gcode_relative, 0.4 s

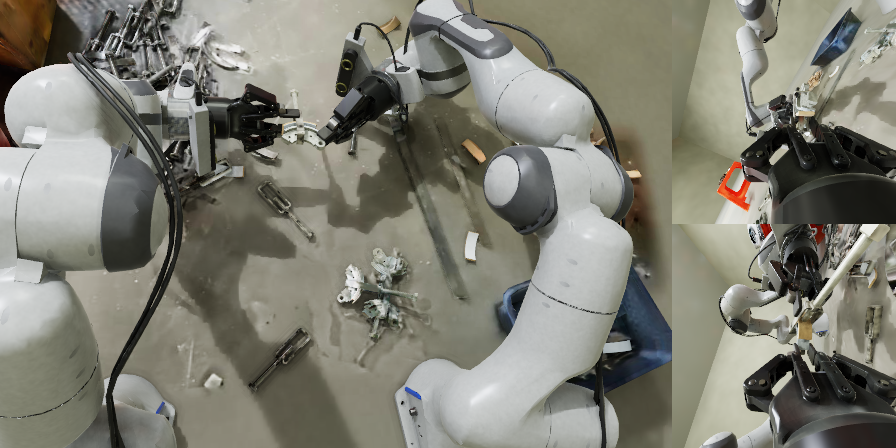R 481 -53 170, -67 73 16, -25 -2 -97, 21. L 516 3 155, 0 -100 0, -51 0 -86, 31. Camera 120 109 1047, 22 -20 -96, -4 -98 19

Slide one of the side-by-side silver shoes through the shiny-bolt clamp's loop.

T1 G91 G1 X0.0 Y0.1 Z-0.4 A0.0 B0.0 C0.0 S0.4
T2 G91 G1 X0.0 Y0.0 Z0.0 A0.0 B0.0 C0.0 S0.0
